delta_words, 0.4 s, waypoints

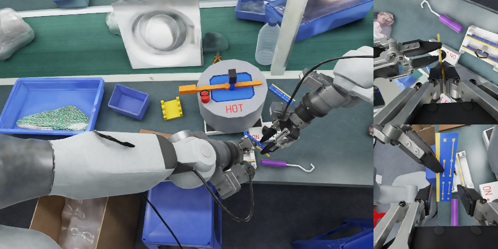R 132 716 278, -58 77 -24, 9 36 93, 44. L 102 695 278, 52 74 43, -73 64 -22, 3. Camera 850, -11 89 45, 99 12 0

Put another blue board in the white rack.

R right 8 up 9 away 2 tipaway 0 open 2 L right 0 close 3
